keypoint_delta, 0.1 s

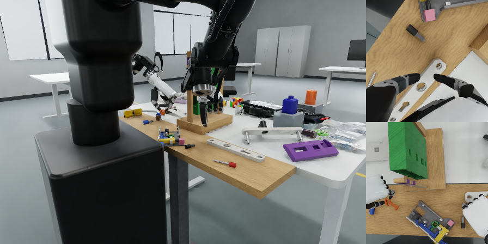R 76 254 784, 4 98 19, 13 -19 97, 20, tips -3 116 203, -4 157 209, -13 120 143, -34 125 145, -52 130 146. L -95 269 1034, -11 95 -29, 96 2 -28, 19, tips 11 116 205, 12 156 209, 20 120 144, 41 126 145, 59 131 145. Camera 348, 0 30 95, 100 1 0

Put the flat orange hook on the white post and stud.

R500502498498500492500499504t500500500i500500500 L499498465471498502509498495
